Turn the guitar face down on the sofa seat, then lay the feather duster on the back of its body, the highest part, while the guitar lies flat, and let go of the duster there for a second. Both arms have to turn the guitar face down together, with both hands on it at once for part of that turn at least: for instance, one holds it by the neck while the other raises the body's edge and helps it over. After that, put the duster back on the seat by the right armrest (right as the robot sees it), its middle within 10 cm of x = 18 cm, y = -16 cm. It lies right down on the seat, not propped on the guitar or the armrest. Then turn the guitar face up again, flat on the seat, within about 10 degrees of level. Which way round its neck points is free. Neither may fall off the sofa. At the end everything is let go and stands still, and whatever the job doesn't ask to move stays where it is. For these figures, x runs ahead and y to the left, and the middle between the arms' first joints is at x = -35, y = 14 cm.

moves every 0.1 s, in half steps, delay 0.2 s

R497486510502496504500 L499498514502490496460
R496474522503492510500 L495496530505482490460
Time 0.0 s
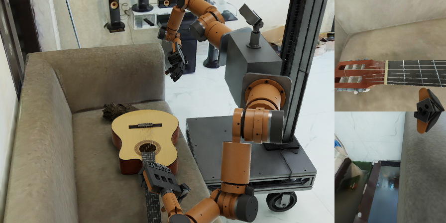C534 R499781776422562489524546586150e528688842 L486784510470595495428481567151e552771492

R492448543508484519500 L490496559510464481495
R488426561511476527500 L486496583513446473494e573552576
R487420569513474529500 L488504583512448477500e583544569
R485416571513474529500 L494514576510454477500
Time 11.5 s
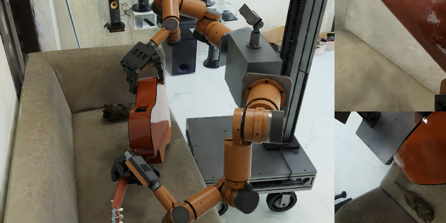C534 R474728646538592512592461506079e500651751 L447764521426567498433426503011e562781518

R486506515492506459490 L501494514504504500500
R484514515490506461488 L503494514504504500500
R482522514490504465500e473528513 L501494512504502500500
R480524514489504469500e473530513 L499492510
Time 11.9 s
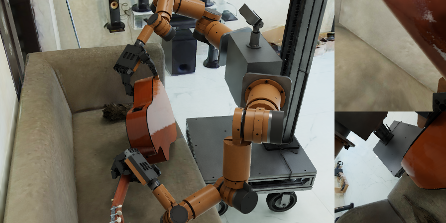C534 R471728649566575506575434505086e497652755 L447763524426567503433426503011e561781519

R476528514491502473504 L501490512506506499500
R475534513488500477500 L504490517508510497500
R476538514488502479500e468548521 L506490519510514497490
R480540516488500481500e476542514 L506488521515518495490
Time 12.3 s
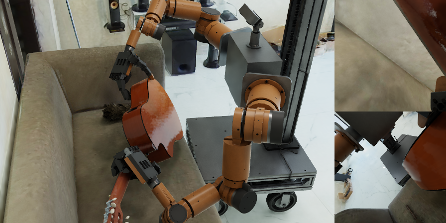C534 R467734653581559501559420510090e490661759 L447761527427567509433426502012e560780519

R485530511489500487504 L504490517511514495500
R489522507493502491500 L505494513506510497500
R496510504 L503496508504506498500
hold
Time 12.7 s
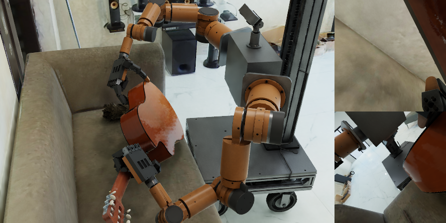C534 R463742656587549497549414517095e485670763 L448759530430568521431428503000e557779517

hold
hold
R500498500500500500505 L504496504506504497500
R500496502500500500505 L505492509511510495500
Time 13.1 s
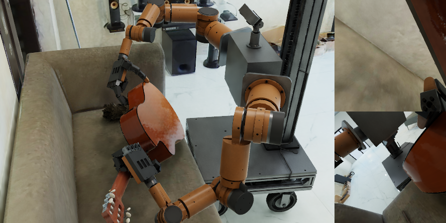C534 R463743656588548496548414517096e484671763 L448758531431568523430428504000e557779517

R502494502500500500521 L505492509508510497500
R502490502500500500520e511478489 L505492509508510497500
R500490502500500500527e513476487 L504496504506506497500
R498490502500500500521
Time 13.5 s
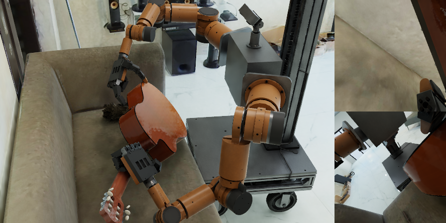C534 R463742656588548496548414517119e484670763 L449757533434569531429430504000e555779516

R494492503500500500514 L500500498498500498500
R490492503500500500508 L500502498496498496500
R481490506501502508500e515476491 L502514496495496491500
R475486508502504516500e525458490 L505524492495496485500
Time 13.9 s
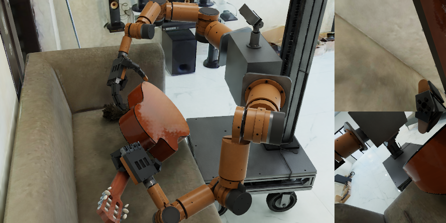C534 R462740657588548496548414517149e486667762 L450757533436570533427431504000e555779515

R471482511503506526500 L509540489494494475500
R469482513505508533500 L511554489493492467500
R467492525527512527470 L511562489496492463500
R467500533546518519470 L513566489498490464500
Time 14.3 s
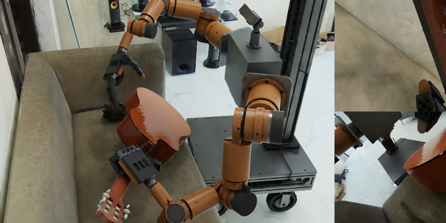C534 R457737658580560493560422514150e492658759 L451764531447580527417444503000e560780514

R464498535556522520500 L513560489501492470500
R462500538564524521500 L513554491504496476500
R460504536560528522500 L509546495504496484500
R464516535558532524500 L504538496501496490500
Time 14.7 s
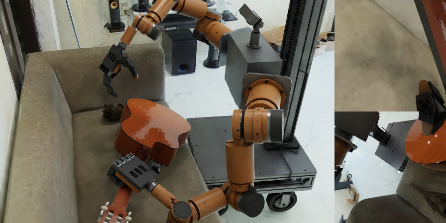C534 R448736667569572507571435475121e505652742 L453778528467591524406466498000e567782513

R467538547543544529500e521570414 L504534496497498492500
R477564550529554531500e512562443 L503534494492498495500
R480576562509556533500 L503534494490496497500
R490594557486554539500 L503534494490496495500
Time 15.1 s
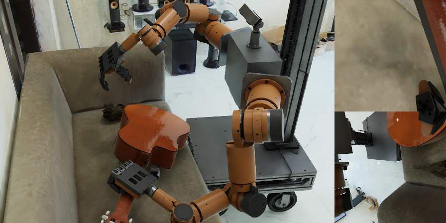C534 R440742677558580515565466432121e512663721 L454786527473594522404474496000e570782513

R491590569480552540500 L503538492488498495500
R496592562474548540500 L503540492486498495500
R501592552476542534500e489532491 L507552487481498486514
R505594549479538528500e471552493 L510564483474500479506
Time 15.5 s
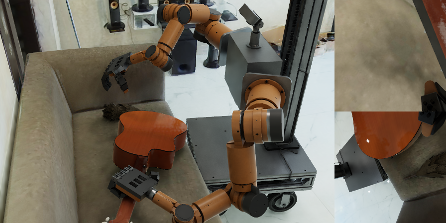C534 R437762689531593481539470413121e515667716 L455794525477596513403477496000e571782512

R505584529486522515500 L510558481472504477500
R505566515497508506500 L512550481472506475500
R502544504 L509530487480504484508
R502526502e471520513 L507510493489504491507e491496487
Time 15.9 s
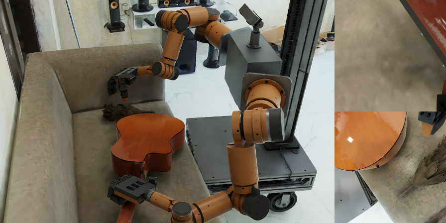C534 R437780697506593463524463410121e513676714 L457807522493600495400493499002e572781507

R500512500e472508517 L502504496494502495500
R502506502
hold
hold
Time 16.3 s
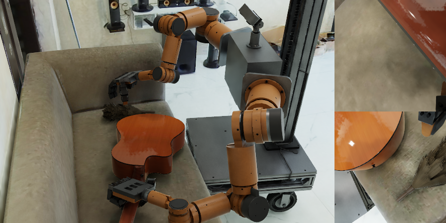C534 R437785697505593463523463410121e509681714 L458810521500599488400500502009e570780503

hold
L500502500502504498507
L498502500506508497507
L500506498507508491508
Re483502512 L504510498506508484507
R500516500e477516512 L502508498506508484511
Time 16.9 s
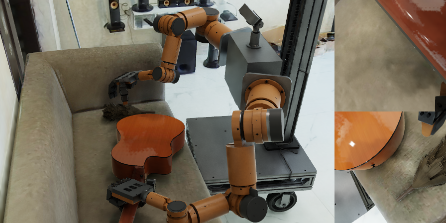C534 R437785697505593463523463410121e509681715 L458810521502600491400502505020e568779501

R502536500 L502506498507508487510
R500552500 L498504498509506491526
R500568500 L494502497509506495524
R502566500e475562510 L494498499505504494533
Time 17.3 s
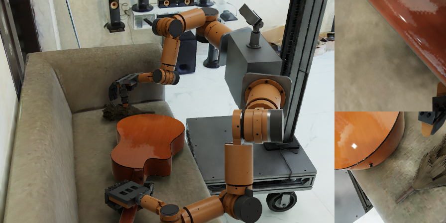C534 R437790697505593463523463410121e506686715 L459812520512599495401512511043e562776497

R502558500e473558513 L494496499501502492526
R502542502 L492496497499502490534
R500524502 L492496495499502490526
R498510502500500500482 L495494493497500488531
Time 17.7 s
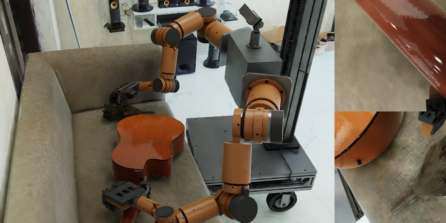C534 R437803697506593463523463410121e503697716 L457812520517598498402517513095e557773495

R500504502500500500482 L495494491498500484523
R498502500500500502483 L496492483496502479522
R498502500500500502483e484510515 L496488478496502476515
R500502502500500500482e480508516 L503484472496502476500
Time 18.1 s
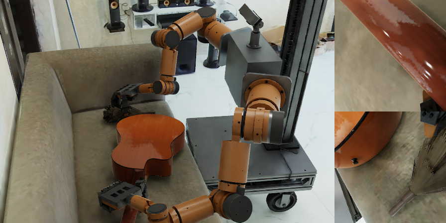C534 R437806697506593463523462410095e502700716 L456811519529596496405529513141e551769491

R498502502500500500483 L507482469497500474500
R498498502500500500481 L510474479497500490500
R494488503500500502484e487500513 L513466491499500506500
R496490500500500502494e487500511 L513484495
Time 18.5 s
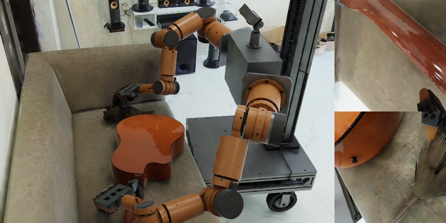C534 R438806696506592462523462410064e501701717 L457807514545589494412545512151e542761486

L504498496
hold
hold
hold
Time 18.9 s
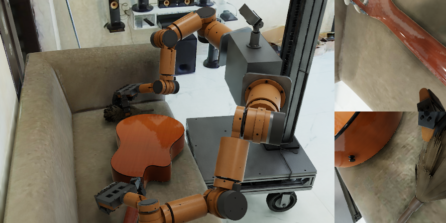C534 R437805697506593462524462410054e500700718 L459804513543590494411543512151e545761484

hold
hold
hold
hold
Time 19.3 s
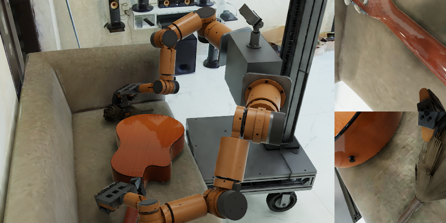C534 R437805697505593462524462411054e500700718 L459804513543590494411544512151e545761484

R500480498
R502462496500498500500
R503424490500496500500
R504390484500496500500
R510380465500490500500e502412524
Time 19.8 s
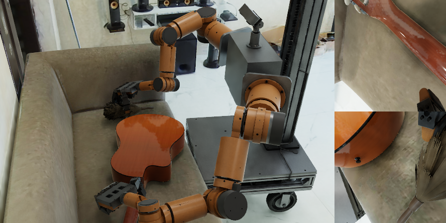C534 R438799696506593463525462411054e500694719 L459804513543590494411544512151e544761484

R519384452500482500500e506420525
R534412425498474500500
R544434402498466502500
R551458391498460502500
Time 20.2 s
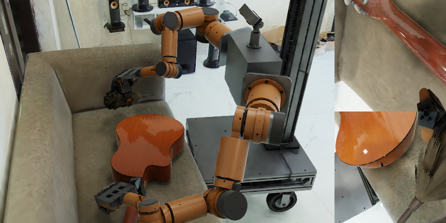C534 R442775687511593464534463414054e501677722 L459804513543590494411544512151e544761484

R552474387500458500500e513496487
R554488387500458500500e506512484
R556496385498460500500
R556500385500460500500
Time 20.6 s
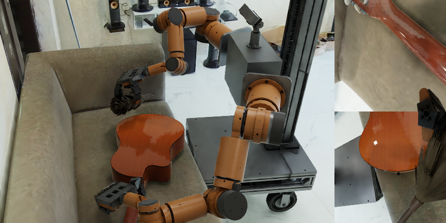C534 R453766663521593469559463429054e507672719 L459804513543590494411544512151e544761484

R554504385500458500500
R554508387500458498500e502536480
R554510389500460500500e498546482
R546520406498468500500
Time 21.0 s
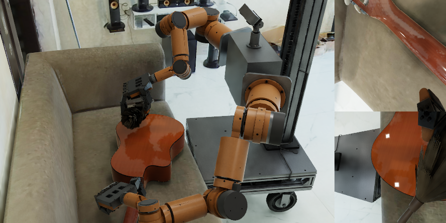C534 R465767637530593478579463452054e510676714 L459804513543590494411544512151e544761484

R538524419498472498500
R526534444500480500500
R515544469500490500500
R510534485500494500500e492542497
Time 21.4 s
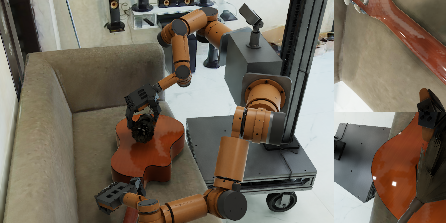C534 R474771618535593485588462472054e511686709 L459804513543590494411544512151e544761484

R505522492e488532503
R502512496500498498536
R502500498500498498536
R500490500500500500540
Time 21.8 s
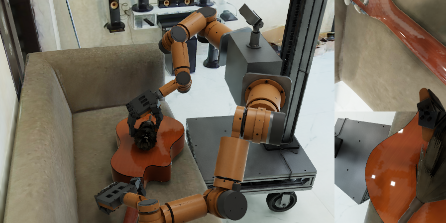C534 R476777614535593486590462476066e511693708 L459804513543590494411544512151e544761484

R500484500500500500539
R498474500500500500519
R498464500e489490509
R500478500e489498507
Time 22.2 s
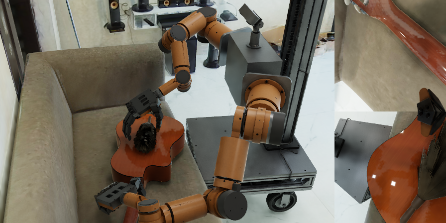C534 R476775614536592487590462477126e511692709 L459804513543590494411544512151e544761484

R502496498
hold
hold
hold
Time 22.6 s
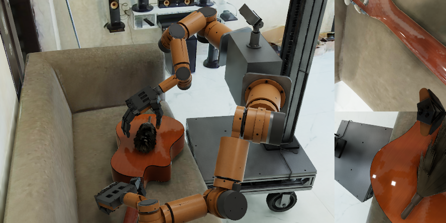C534 R476771614536592487590462477128e510690709 L459804513543590494411544512151e544761484

Re519478492
Re540460484
R496496502e550458481
R496498502e548466483
R496490498
R499488494
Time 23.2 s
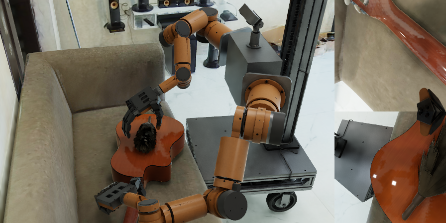C534 R476773615536593488590462476128e516685707 L459804513543590494411544512151e544761484

R496496496
R498496498
hold
hold
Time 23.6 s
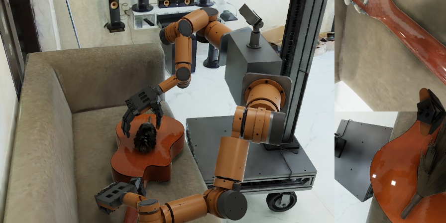C534 R476771614536593487590462477128e518683706 L459804513543590494411544512151e544761484

hold
hold
hold
hold
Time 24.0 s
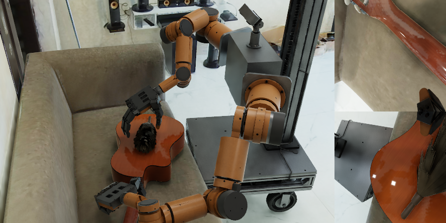C534 R476771614536592487590462477128e519682706 L459804513543590494411544512151e544761484

hold
R502510498500500500492
R504520496500500502492
R506528497
R508532497
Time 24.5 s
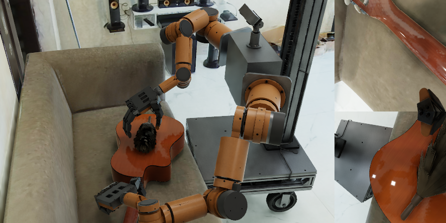C534 R476772614535593487590463477121e518684706 L459804513543590494411544512151e544761484

R506524499
R504516498
R500508498500502500482e488522503
R500506500500502500482
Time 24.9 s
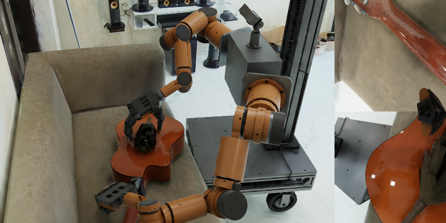C534 R477778613535593487590463477121e516690706 L459804513543590494411544512151e544761484

R502506500498500498483
R500504500500500500483
R500502502500500500482
R500502500500500500483e487514505
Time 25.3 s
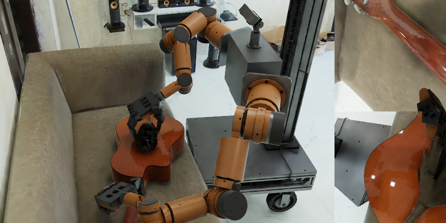C534 R477779613535593486590463476086e514693706 L459804513543590494411544512151e544761484

R498500500500500500481e487516505
R502498500500500498484
R500496502502500502493
hold
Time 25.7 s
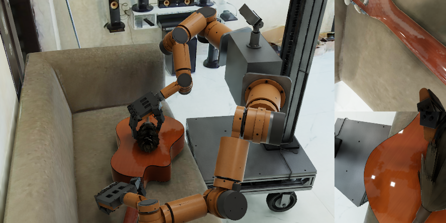C534 R477779613535593486590462476057e513694707 L459804513543590494411544512151e544761484

hold
hold
hold
hold
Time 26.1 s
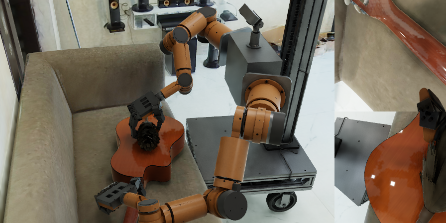C534 R477779613535593486590463476054e513694706 L459804513543590494411544512151e544761484

hold
hold
hold
R497484508498502498500
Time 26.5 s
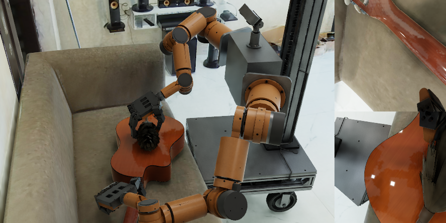C534 R477779613534593486590463476054e513694707 L459804513543590494411544512151e544761484

R495468514498504498500
R479456546498516498500
R468452579498528496500
R460464598499532494500
R459482610497536492500e450472553
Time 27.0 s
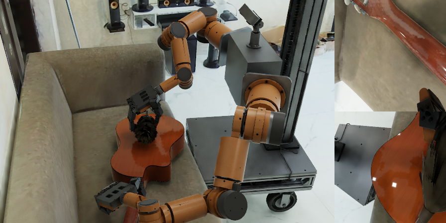C534 R475772621535592482586461468054e509687711 L459804513543590494411544512151e544761484

R456490616497536494500e452480553
R458496614497536492500
R454498616499538492500
R456502612497536492500
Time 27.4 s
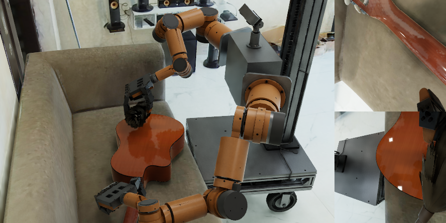C534 R466768645534589470572455447054e500680722 L459804513543590494411544512151e544761484

R456508614497536494500
R456512614497536494500
R461526611497536492500
R461538609499536492500
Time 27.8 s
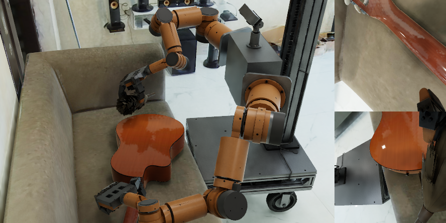C534 R456769671529586459551450430054e493677733 L459804513543590494411544512151e544761484

R467566587499528494500
R475588568498520496500
R487592545500512496500e488550497
R494590521500506498500e496552483
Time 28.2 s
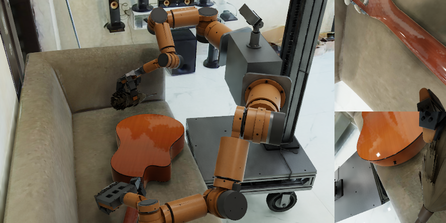C534 R448780691522584450531446422054e487681742 L459804513543590494411544512151e544761484

R497572512
R499558510502502498500
R499536506
R502522502
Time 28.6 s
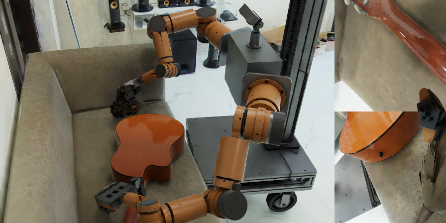C534 R446798697520584449526446420054e485691740 L459804513543590494411544512151e544761484

R500510500500502500527
R500500500500502500527
R500490500500500500527
R500482500500500500520
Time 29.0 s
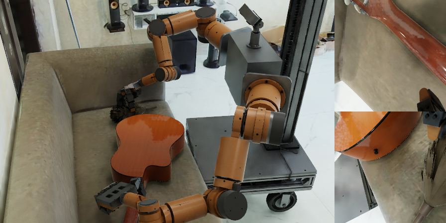C534 R446802697520584450525446420075e485694740 L459804513543590494411544512151e544761484

R501434492500498500506
R504388484
R536396459504482498500
R567420438508466497500
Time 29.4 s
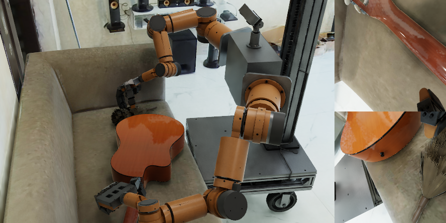C534 R447791696521584450525446420100e486688740 L459804513543590494411544512151e545761484

R583444430510460497475 L500502504502500504460
R592460425511456495475 L501506506501500508460
R596472425513454495500 L505514515502500516483
R598476426513454495500e543474452 L506518521506502525483
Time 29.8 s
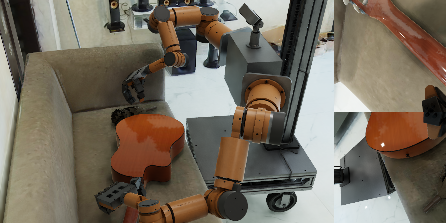C534 R462776684535587464544451425075e492675737 L459804513541591494410541512111e546763485

R600482424515454493500e545478450 L510524525507502529500
R598486422515454495500 L510524525507500529500
R583506430509462495500 L510520523506498523500
R564522440506472497500 L508516517504500517500
